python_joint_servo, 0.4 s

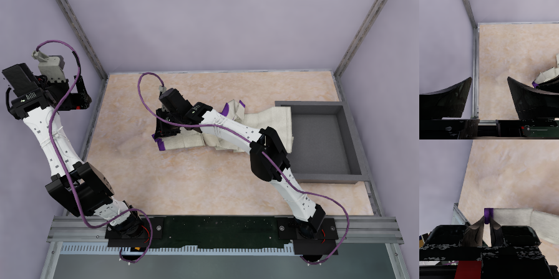R joints 54 136 125 -32 -13 40, 311 230 137, 24 72 -65, 43 -68 -59, 11. L joints 36 86 96 -51 29 22, 357 476 298, 81 0 -59, 1 -100 1, 89. Camera -173 7 947, 50 3 -87, 1 -100 -3
right.servo_j([0.946, 2.375, 2.185, -0.554, -0.221, 0.695])
right.gripper.move(0.011)
left.servo_j([0.627, 1.510, 1.678, -0.886, 0.505, 0.388])
left.gripper.move(0.089)

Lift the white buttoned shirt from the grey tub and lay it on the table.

right.servo_j([1.122, 2.445, 2.215, -0.557, -0.180, 0.400])
right.gripper.move(0.000)
